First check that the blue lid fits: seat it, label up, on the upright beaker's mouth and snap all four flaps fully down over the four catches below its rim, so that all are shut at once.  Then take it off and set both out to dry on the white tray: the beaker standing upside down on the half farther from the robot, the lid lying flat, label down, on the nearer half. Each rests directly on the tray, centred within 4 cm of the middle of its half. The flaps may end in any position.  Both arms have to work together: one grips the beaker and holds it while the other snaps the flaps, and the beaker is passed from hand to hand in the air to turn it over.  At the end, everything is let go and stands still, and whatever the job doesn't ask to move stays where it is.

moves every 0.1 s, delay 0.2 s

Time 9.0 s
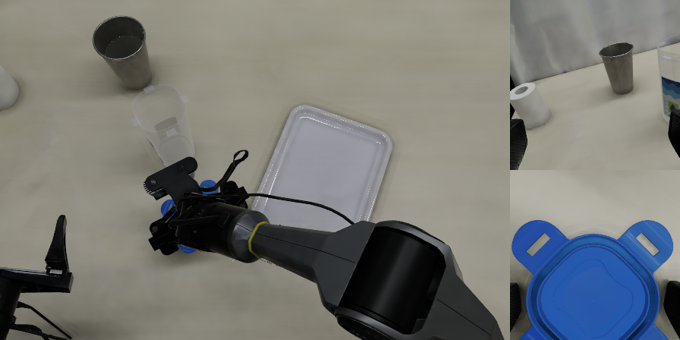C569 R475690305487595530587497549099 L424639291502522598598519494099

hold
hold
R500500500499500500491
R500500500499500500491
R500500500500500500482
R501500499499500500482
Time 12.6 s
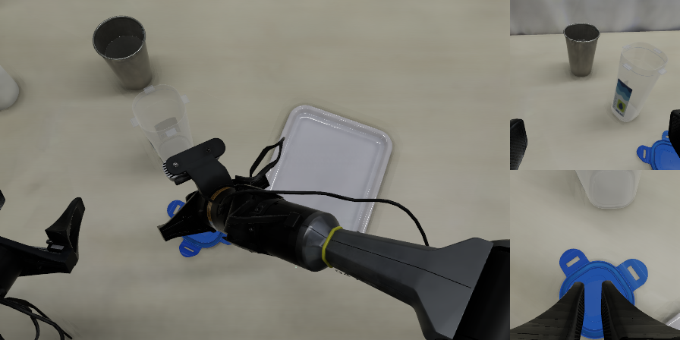C569 R478669303469588535587512547038 L433632298514552584599490490099

R504515487497509488540 L485504514489493505500
R504512492498507490539 L485507509493495504500
R503509495499505492523 L486509506496496503500
R502508496499504493509 L487510505497497502500
R502508496499503494500 L490507506
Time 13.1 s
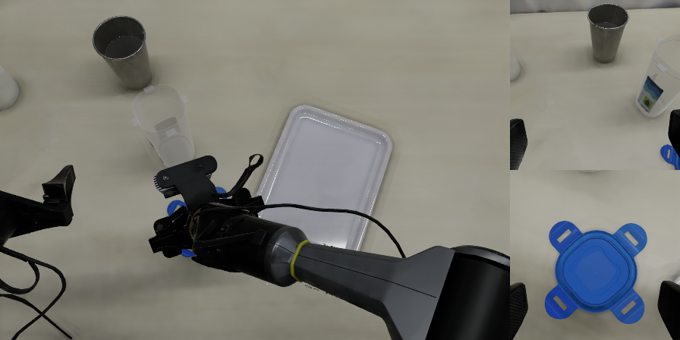C569 R479673299483593533593503537098 L427634304502563578600497499099

R502507497500503495500 L492506505499499501500
R502506497500503495500 L494506505
R502506498500503495500 L493506504499498500500
R502506498500502495500 L493506504
R502506498500502495500 L493506504500498500500
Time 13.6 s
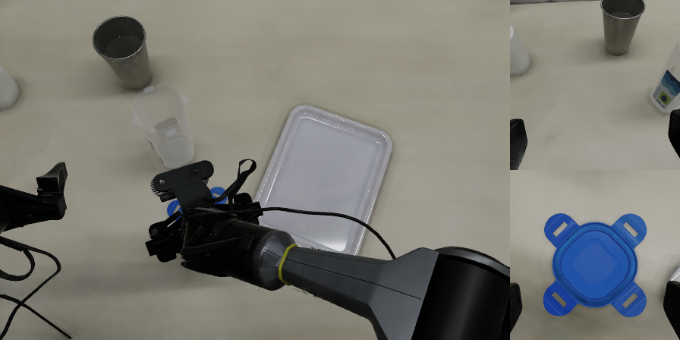C569 R478675298487594533594501534099 L424636306500565576600499500099

R501505498500502495500 L495504503
R501504499500501496500 L498503501
R501504500500501497500 L499503500
R502504500 L499503499
R501503500 L499503499
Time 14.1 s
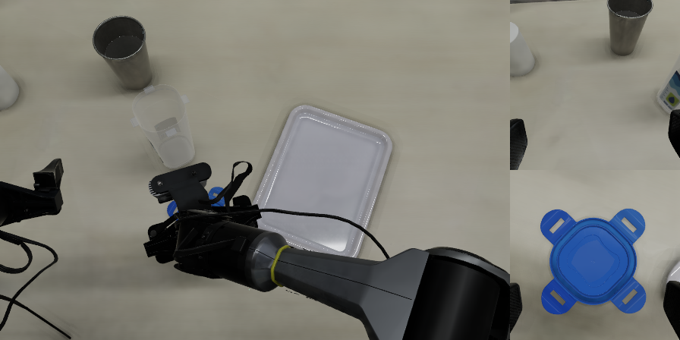C569 R479675297490594532595499533099 L422637307499565576600500501099

R501503500 L499503499
L499502500
hold
hold
hold
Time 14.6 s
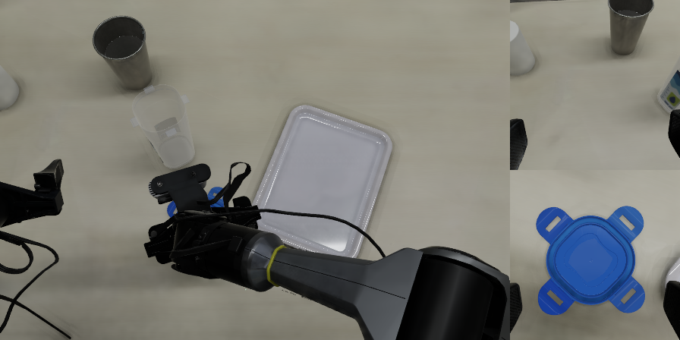C569 R479676297492594532595497532099 L422637307499565576600499502099

hold
hold
hold
R498511505
R496520509500499500500
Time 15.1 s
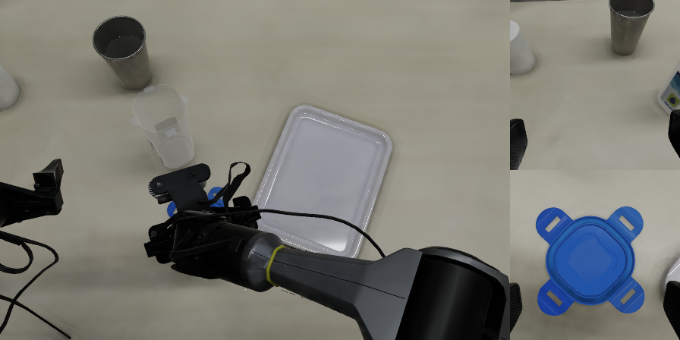C569 R479676297492594532595497532099 L422637307499565576600499502099

R495524511
R494521511
R495514511
R495511510
R495509509
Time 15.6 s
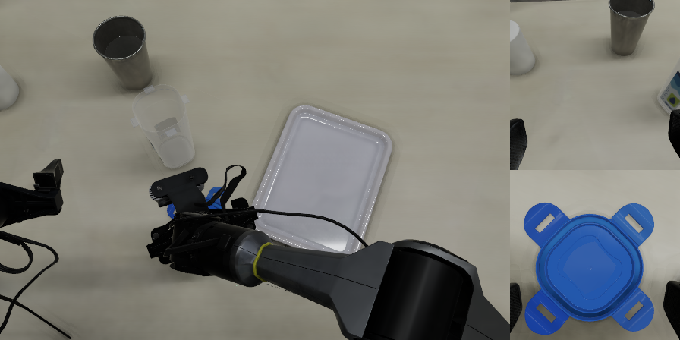C569 R478685299494595532594494533099 L422637307499565576600499502099

R496508508
R497508507
R497508507
R497508507
R497507507
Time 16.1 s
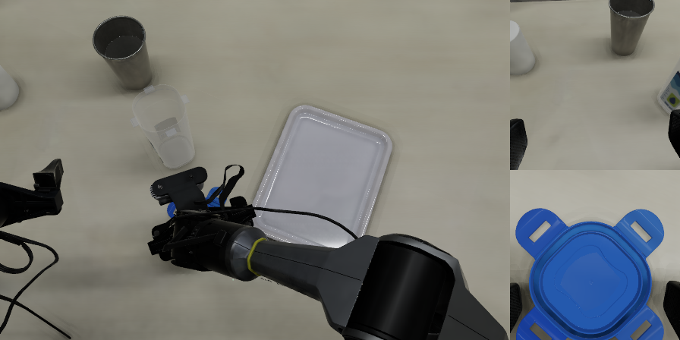C569 R478689300494595532594495534099 L422637307499565576600499502099

R497504506
R497501505
R498500504
R499500504
R499501504
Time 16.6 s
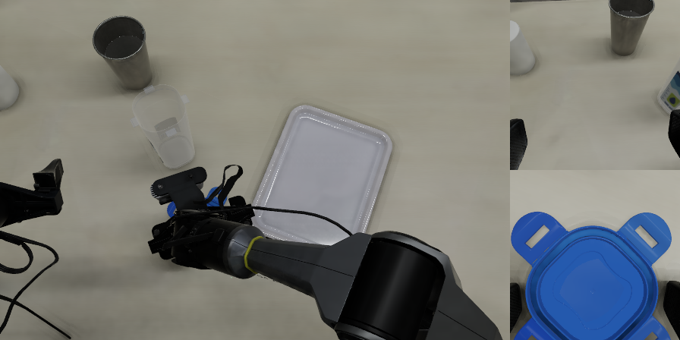C569 R477690301494595532594495534099 L422637307499565576600499502099

R499500504
R499500503
hold
hold
hold
hold
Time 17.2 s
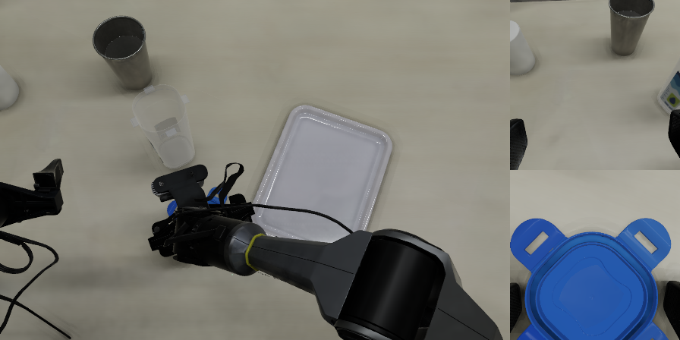C569 R477690302493594532594496533099 L422637307499565576600499502099

R500500500500499500491
R500500500500499500491
R500500500500500500482
R501500500500500500482
R501500500500500500482
R501500500500500500491
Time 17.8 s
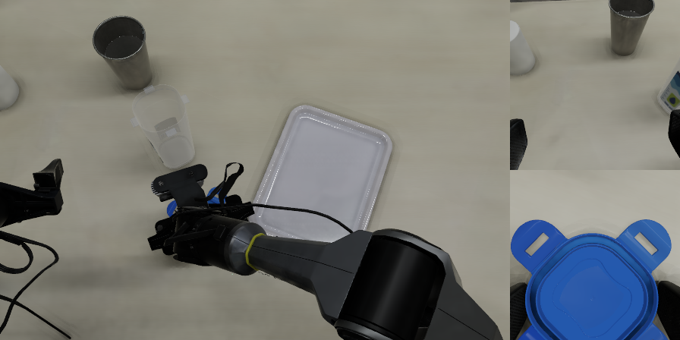C569 R477690302492594532594497533087 L422637307499565576600499502099

R501500500500500500491
R501485499500499500491
R501470500501499501490
R501469500
R503462499502499508490 L512495497496500493500
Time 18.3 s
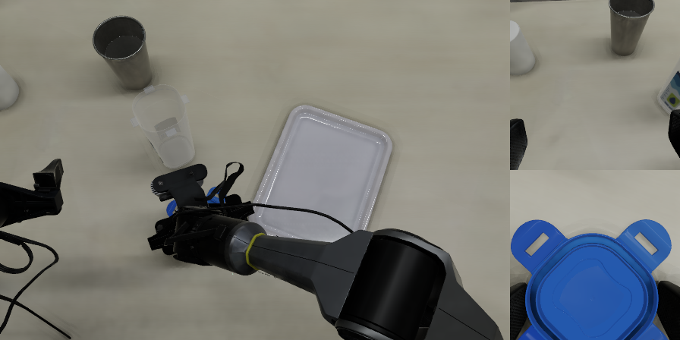C569 R476688303491594533594497535087 L422637307499565576600499502099

R504458499503497514490 L524490495493500485500
R507455498505495518490 L534485493490499479500
R506453499506494520490 L538483491488500478500
R508454500507494520490 L539482490488500477500
R509453501507494520490 L538482489488500477500
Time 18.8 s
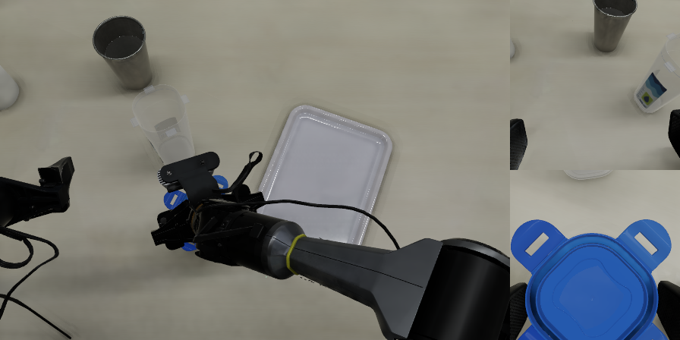C569 R479671302472589537591513539087 L432633305512571569598479504099

R511454500508494521490 L539482489488500476500
R512454500509494521490 L539481489487501476500
R511455498509495521490 L540480489487501476500
R511456498510495520490 L540480489488501477500
R511454496511495521490 L539479488488501477500
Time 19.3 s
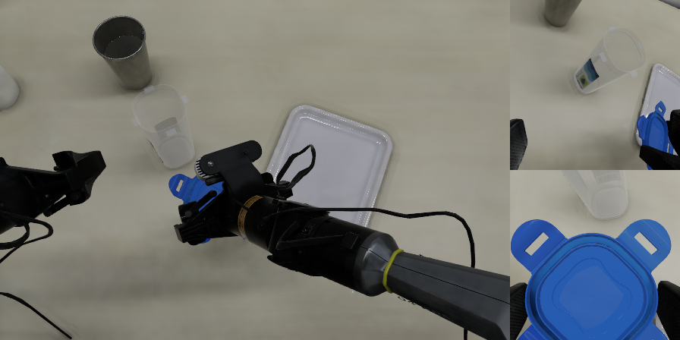C569 R485654302447573544582532547087 L446625301536574557586450510099

R512453495512495522490 L538479488487501477500
R508465496509496516490 L528485491491502484500
R508465496509497516490 L528484490491502484500
R509463495509497518490 L531481489490502483500
R512457493511497521490 L536477488488502479500
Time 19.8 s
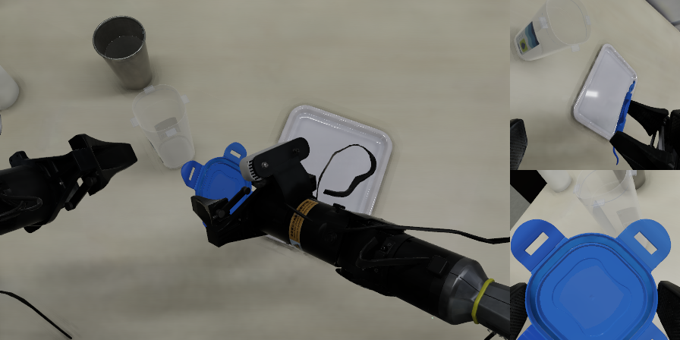C569 R489639301430552549571544555087 L458619298554569547571432519099

R513454492512497522490 L537475488488502478500
R513454491513497522490 L537475488488503477500
R514454491513498522490 L536475487487503477500
R514454491513498522490 L536474487487503477500
R515453491512498523490 L536473487487503477500
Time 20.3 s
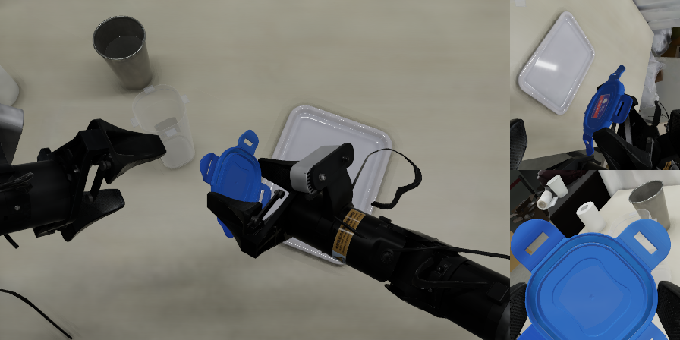C569 R494625298418526552557551564087 L471611295572558538550419530099

R515453491512498523490 L535471487488503477500
R515453489512498523490 L534470488488503477500
R516453488512498523490 L532469490488502477500
R518453488513499523490 L531470491488502478500
R513466492509500516490 L521479494492501485500
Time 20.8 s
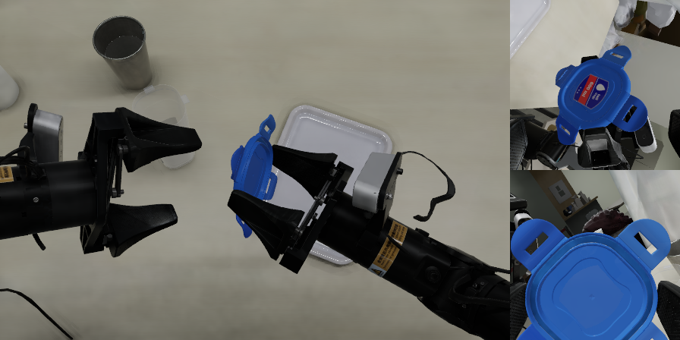C569 R499609295414493551539554574087 L484602290588540526525414545099

R508479496505500509490 L511488496495501492500
R505489499502501504490 L505494497498501497500
R504493500501501503490 L503496496
R503494499 L503497496
R503494499 L502497497
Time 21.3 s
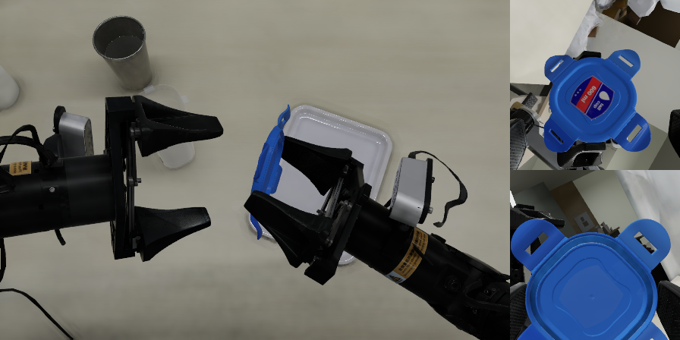C569 R502601293415479549533553578087 L489598289592531523515416553099

R502496500 L502497498
R501497500 L501497498
L501497498
L501498498
L501499499
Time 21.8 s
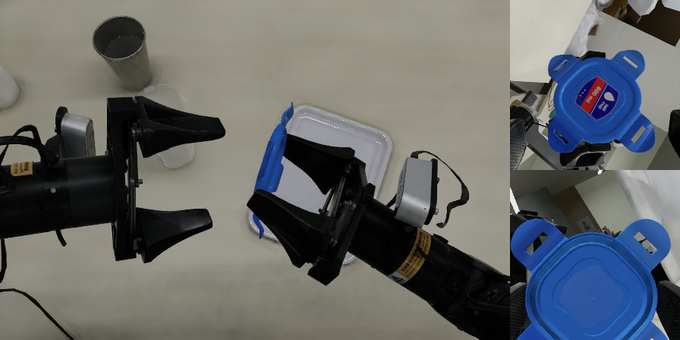C569 R502600293416477549532553579087 L489597289592531523515416553099

L500500499
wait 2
L511504504500499501500
L521506507501498502500
L524508510501497503500
L520508513501496504500
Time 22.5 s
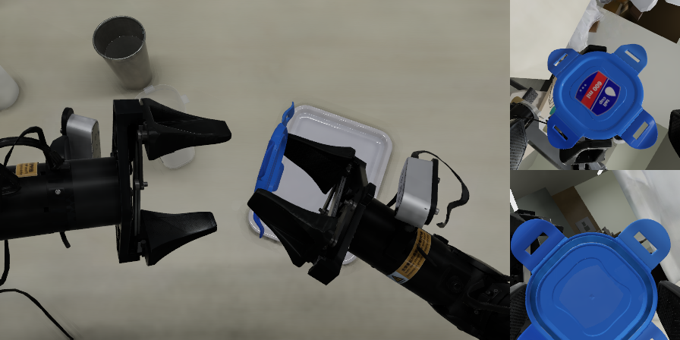C569 R502600293416477550532553579087 L494598288593531521516417553099

L515507511501496504500
L512506509501497503500
L509506508502498502500
L508505507
L507504506
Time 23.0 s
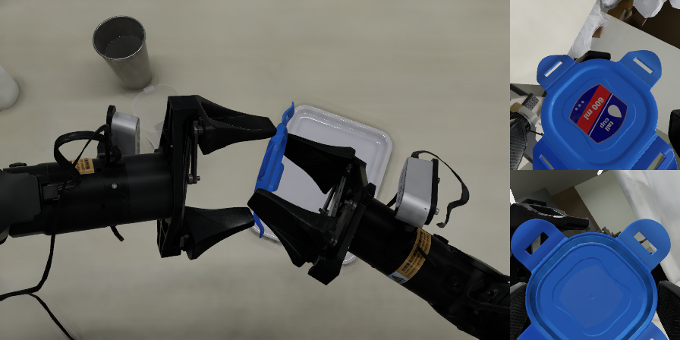C569 R502600293416477550532553579087 L501600291591534523517418554099

L507503506
L507502506
L507501505
L504500504
L501499504
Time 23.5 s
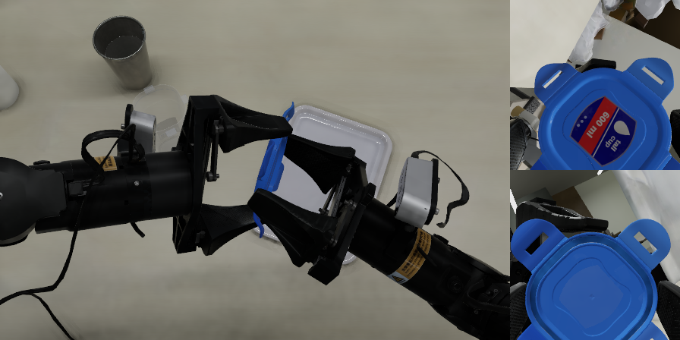C569 R502600293416477550532553579087 L504602292591535523518418554099

L500499503
L500499503
L500499503
L499500503
L499500502
hold
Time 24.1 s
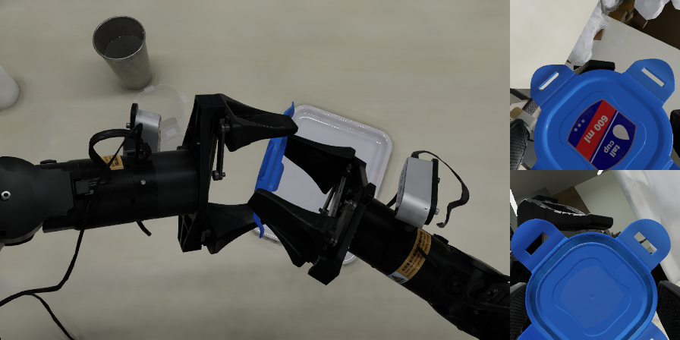C569 R502600293416477550532553579087 L505602292591535524518417553099

hold
hold
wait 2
L500501500500500500495
L500500500500500500495
L500501500500500500490
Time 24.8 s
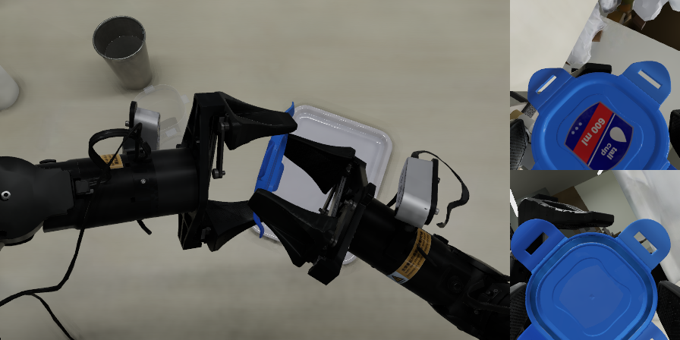C569 R502600293416477550532553579087 L504602293591534524518417552096

L500501500499500500490
L500501500499500500490
L500501500499500500490
L500501500499500500495
L500501500499500500495
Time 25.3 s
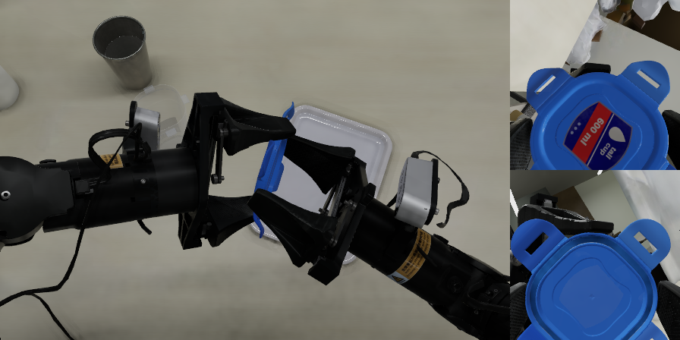C569 R502600293416477550532553579087 L504602293591534524517416552087

L500501500499500500495
L500501500499500500505
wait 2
R500500500500500500514
R500500500500500500514
R500500500500500500509
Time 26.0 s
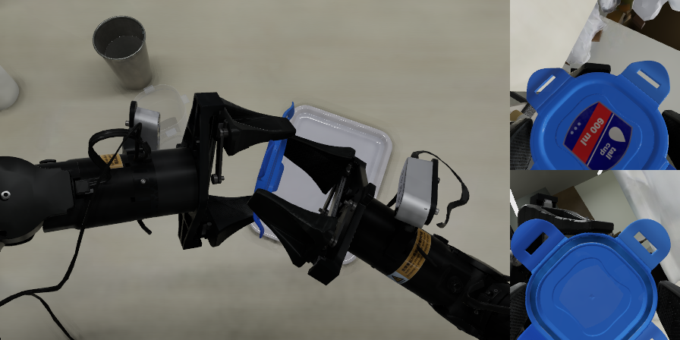C569 R502600293416477550532553579090 L505602293591534524517417552087

hold
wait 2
R513504493
R526508486
R535512481
R523510484
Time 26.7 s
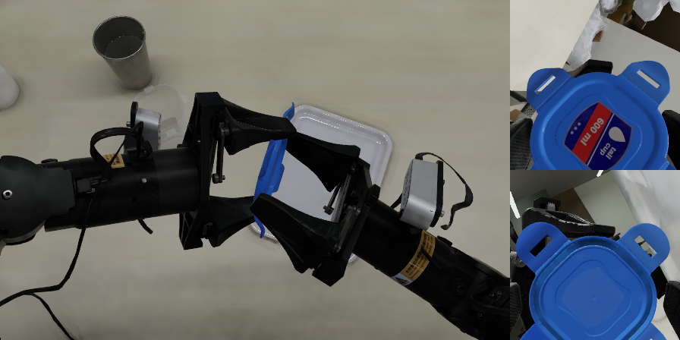C569 R506600292417476551533553578099 L505602293591534524517417553087

R515520487502498493500
R513530489505498487500
R511531490505498486500
R500535497503496486500 L495503500505502503500
R492537506502495486500 L491506501508504507500
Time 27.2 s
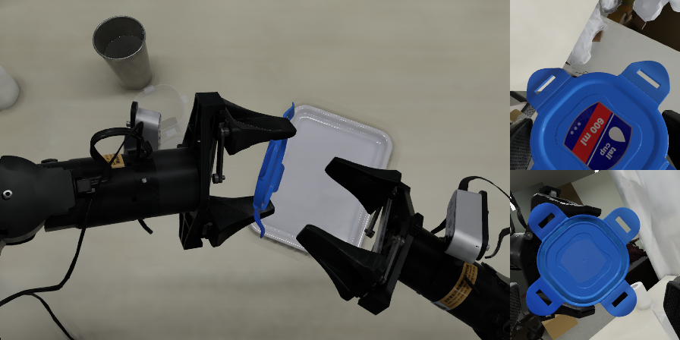C569 R515608286415482549537546581099 L505602293591534524517417553087

R489538512502495485500 L488508502511505509500
R486540518502496485500 L487509502512506510500
R483537522502495486500 L486509502513506511500
R481534524503495487500 L485509502513507511500
R487523517502496491500 L489505501509505508500
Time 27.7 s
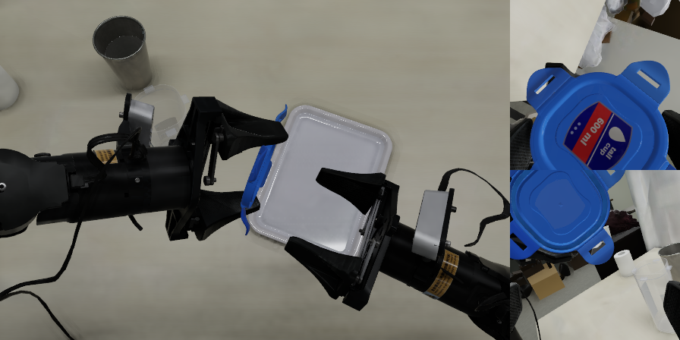C569 R511622291410498544540537584099 L501606294589540523529414542087

R486522517502495491500 L489503501510505507500
R483525520502495490500 L488503502511505508500
R480530525502494487500 L486504504513506509500
R486524517502496490500 L489502502510504507500
R488528517502496489500 L489502502510504507500
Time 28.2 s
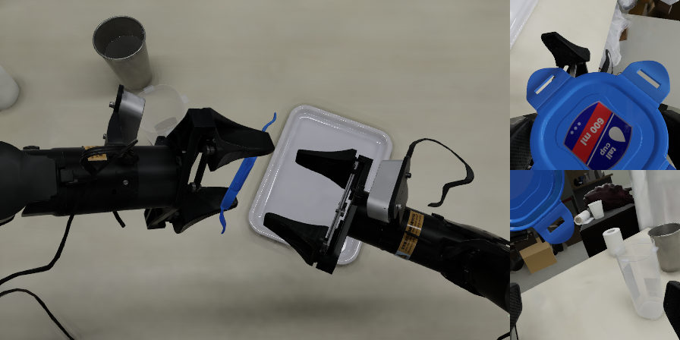C569 R506632301408508539540530587099 L496610295585548521541413528087

R487533518503496488500 L488502503511505508500
R485539523504496486500 L486504504513506510500
R490530516503497490500 L489501503510505507500
R491532514503497490500 L489501503510504507500
R489535515503496490500 L488501503511505508500
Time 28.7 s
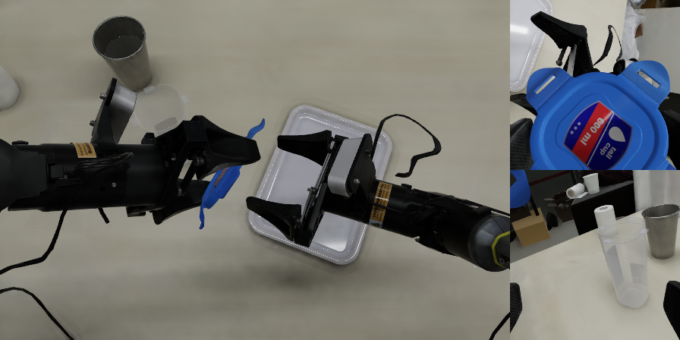C569 R501644309409520536539521590099 L492613296582554521552416514087

R487541518504495488500 L486502504513506510500
R490532512503496491500 L489500504510504507500
R490532513503496491500 L489500504511504507500
R489534517503496490500 L487501504512505508500
R487539521504496488500 L485503505513506510500
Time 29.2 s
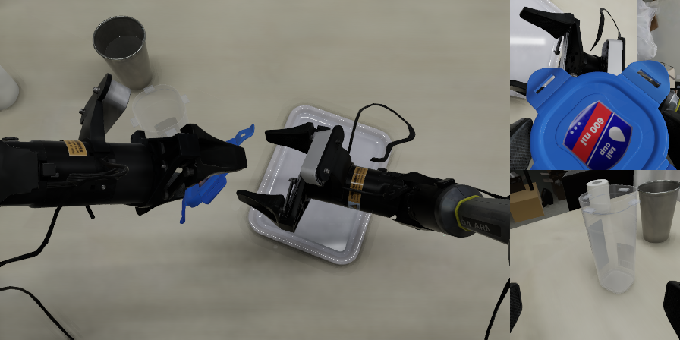C569 R497656316410528533537513592099 L488615297578559522561420500087

R491530515502497491500 L488502503510505508500
R491532513503496490500 L488502503509505508500
R490536514503496489500 L487502504511505508500
R488542517505495488500 L485503505512506510500
R492533511503496490500 L488500504510504507500
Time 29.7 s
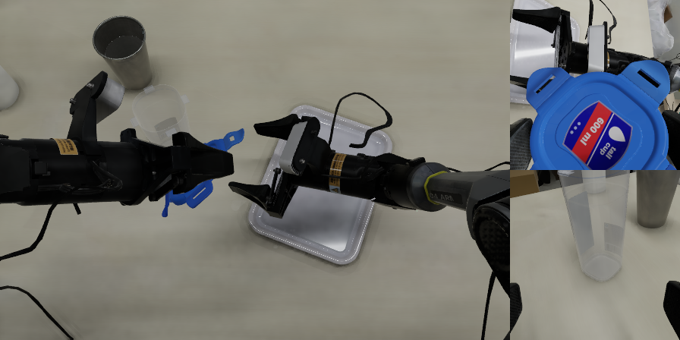C569 R493667323412536531535505594099 L483618298573564523567427487087

R497520505501497494500 L485503504511505509500
R499510500500498496500 L481505505514507512500
R499506499 L477508507517509515500
R500506499 L476510507518510516500
R500506499 L475511506517510517500
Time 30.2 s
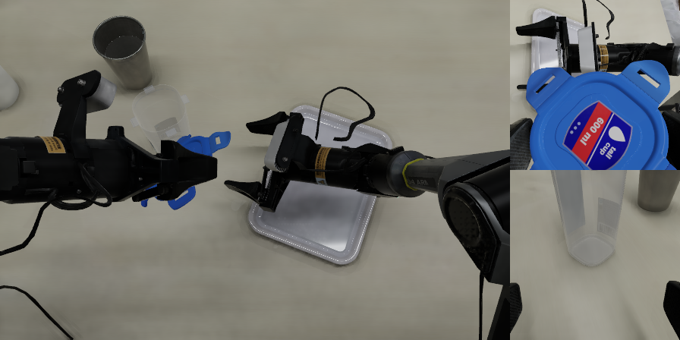C569 R492673326414541529532500595099 L477620301566569528574442467087

R500505499 L475512506517510517500
R499504499 L475511506517509517500
R499502500 L475511507517509517500
L482506506513506512500
L483505508512505511500
